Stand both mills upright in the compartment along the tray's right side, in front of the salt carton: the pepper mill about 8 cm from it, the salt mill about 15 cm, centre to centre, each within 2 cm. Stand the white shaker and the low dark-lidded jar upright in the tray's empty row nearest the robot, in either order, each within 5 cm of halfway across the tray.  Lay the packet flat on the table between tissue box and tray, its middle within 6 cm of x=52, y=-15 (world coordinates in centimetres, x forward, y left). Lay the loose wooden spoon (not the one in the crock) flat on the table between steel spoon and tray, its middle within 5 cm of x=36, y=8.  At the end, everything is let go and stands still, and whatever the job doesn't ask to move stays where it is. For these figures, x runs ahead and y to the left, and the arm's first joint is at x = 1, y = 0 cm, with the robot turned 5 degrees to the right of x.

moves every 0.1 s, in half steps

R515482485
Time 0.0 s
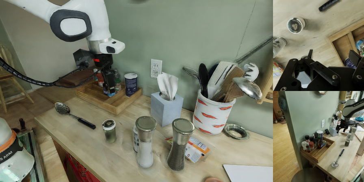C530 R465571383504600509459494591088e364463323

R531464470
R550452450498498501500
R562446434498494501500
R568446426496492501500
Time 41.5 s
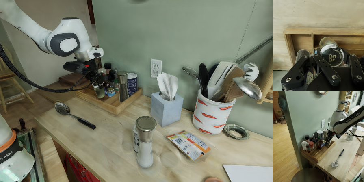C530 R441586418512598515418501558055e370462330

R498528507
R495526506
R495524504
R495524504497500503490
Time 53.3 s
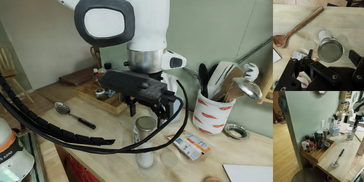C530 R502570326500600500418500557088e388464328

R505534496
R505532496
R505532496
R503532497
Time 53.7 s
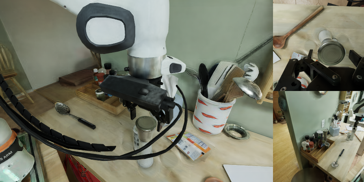C530 R502573326500600500418500557088e389464329

R503532497
R503526497
R503520497
R503516497
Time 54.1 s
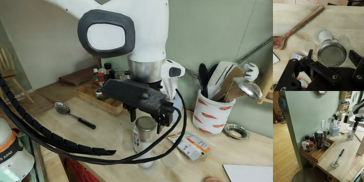C530 R502575326500600500418500557088e390464329

R503512497
R503512497
R504508499
R502504499
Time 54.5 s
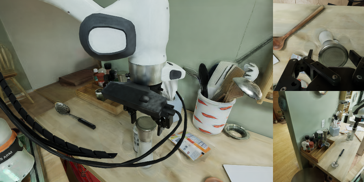C530 R502577326500600500418500557088e391465330

hold
hold
hold
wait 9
R498500501500500500460
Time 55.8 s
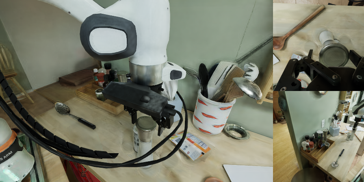C530 R503577326500600499418501557087e392465330

R498500501500500500460
R498500501500500500460
R498500501500500500460
R498500501500500500460
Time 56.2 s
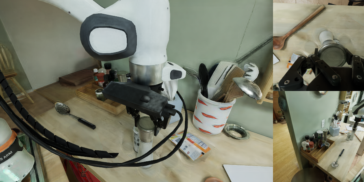C530 R503577326500600499418501557065e392465330

R498500499498500501460
R498500499498500501460
R498500499498500501460
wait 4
R497468497
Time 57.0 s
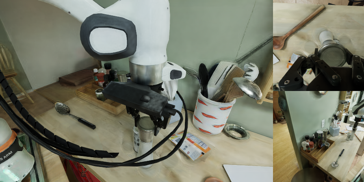C530 R503577326500600499418501557065e391464330

R494438493
R491392482
R490354474
R486340473
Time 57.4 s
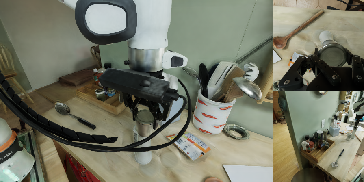C530 R501566324499600498417500556065e387464327

R481344470503504497490
R474368489
R471392506
R467420537
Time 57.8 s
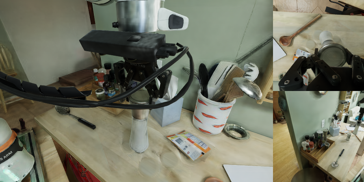C530 R497548323499600500417500556065e379463323

R464438562
R470454563
R469466572
R464476577
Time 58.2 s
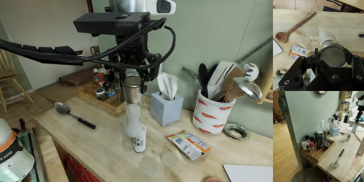C530 R493543332499600500417499556065e374463322

R460482584
R467484566
R465490566
R466494568
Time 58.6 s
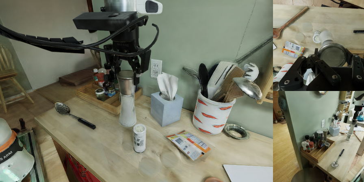C530 R488542342499600499417499556065e371463322

R463498579
R471496567
R472502570
R474506574501504496490
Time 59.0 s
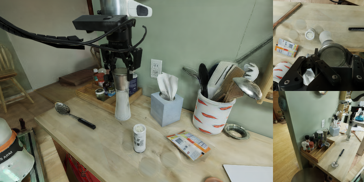C530 R483544353498600498417499556065e369463322

R472512585503504495490
R479508573503504495490
R480508576505504494490
R480508583507504494490
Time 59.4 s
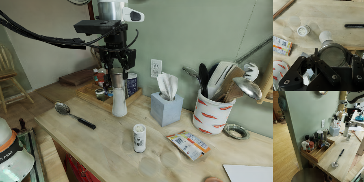C530 R479547362498600496417500556065e369463322

R477508594507504494490
R483504578507504496490
R482506580505504496490
R485506584507504496490
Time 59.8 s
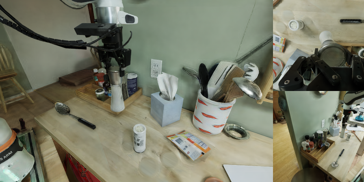C530 R475549373499600496417501556065e369463323

R484510596505504496490
R488508582506504498490
R490510586506504498490
R491512590506504498490
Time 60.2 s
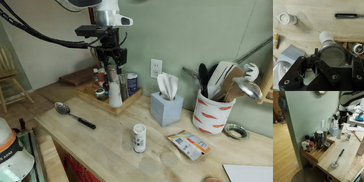C530 R471551384500600497417502556065e370463325

R489512599506504498490
R493508583506504498490
R495510585506504498490
R499510582506504500490
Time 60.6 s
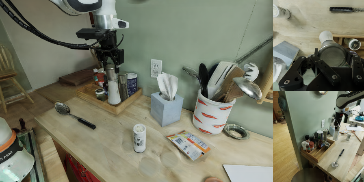C530 R468554394500600497417502556065e372462328

R500508579504504501490
R501508577504504501490
R503504568504504501490
R506506558506506500490
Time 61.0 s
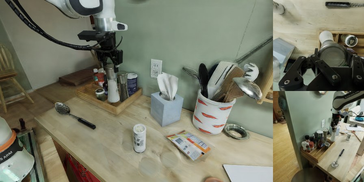C530 R466557402500600497417502556065e374462331

R508506548506506500490
R508506541506504500490
R507506540506504500490
R507504540506504500490
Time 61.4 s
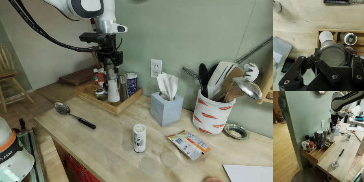C530 R465559405500600497417502556065e376462332

R507504540504504499490
R507504538504504499490
R508502533504504499490
R508498529506504500490
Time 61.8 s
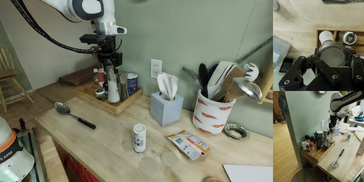C530 R465560407500600497417502556065e376463333

R511494524506504500490
R510492522506504500490
R510492522506504500490
R510492522506504500490
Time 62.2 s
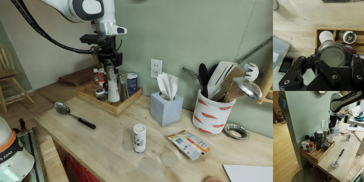C530 R465560408500600498417501556065e377463334

R509492518
R508496512
R506498507
R503500503
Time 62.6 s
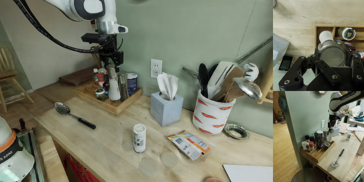C530 R466559410500600500418500557065e377463334

hold
hold
hold
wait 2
R499500496
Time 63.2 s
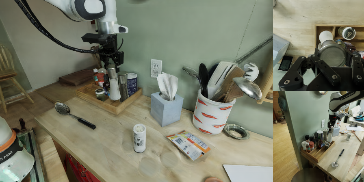C530 R466560410500600499418500557065e378463335

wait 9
R502504501
R506508505
R506520505
R506534505
R503550503
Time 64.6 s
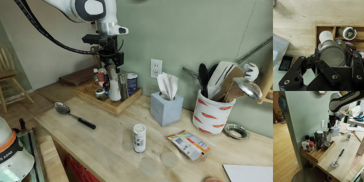C530 R466561410500600500418500557065e378463335

R502558499
R500554500
R502546499
R502538501
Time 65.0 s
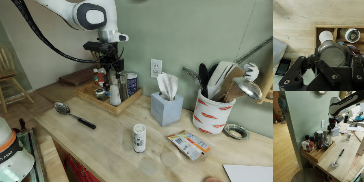C530 R466568410500600499418500557065e380463336

R503530503
R503528503
R503526503
R503526503
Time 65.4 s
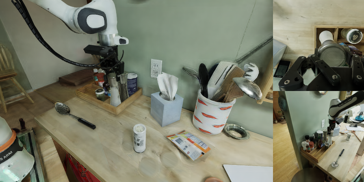C530 R466572410500600499418500557065e380463337

R503526503
R504522505
R504516505
R504510505
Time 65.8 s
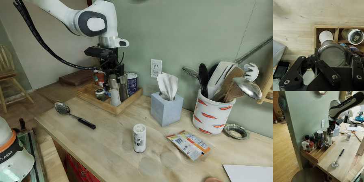C530 R466574410500600499418500557065e381463338

R503508503
R503506503
R503506503
R503506503
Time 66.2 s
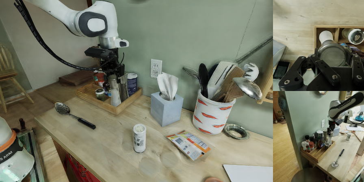C530 R466574410500600499418500557065e381463338

R501504502
hold
hold
R501502502500500500524
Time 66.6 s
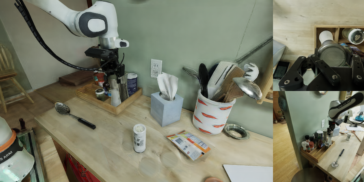C530 R466574410500600499418500557065e382463338

R501502502500500500524
R500502500500500500524
R500502500498500501518
R499502498498500501509
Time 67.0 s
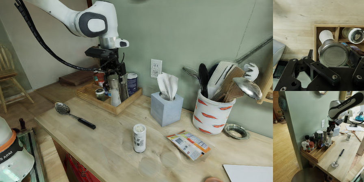C530 R466574410500600500418500557088e382463338

hold
hold
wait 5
R502472493
R503446489
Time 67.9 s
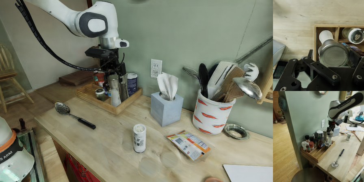C530 R466574411500600499418500557088e382463338

R510426470498508501500
R517416449500514500500
R522426425499522498500
R526438409499526498500
